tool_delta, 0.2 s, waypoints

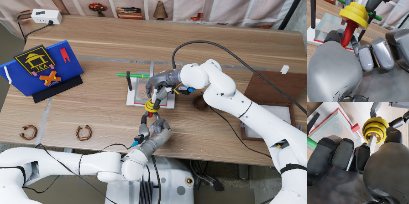R 3 856 365, -9 90 -43, 29 -39 -87, 53, tips -67 -132 233, -64 -198 232, -28 -136 138, -7 -141 132, 7 -153 121. L -11 912 339, -19 -7 98, 94 28 21, 15, tips -61 155 218, -62 181 219, -32 148 126, -15 158 120, 5 161 111. Camera 1036, 0 92 39, 100 0 0

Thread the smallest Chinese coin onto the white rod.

R500500500500500500505t499501500i500499500 L500500500500500500485t500500500
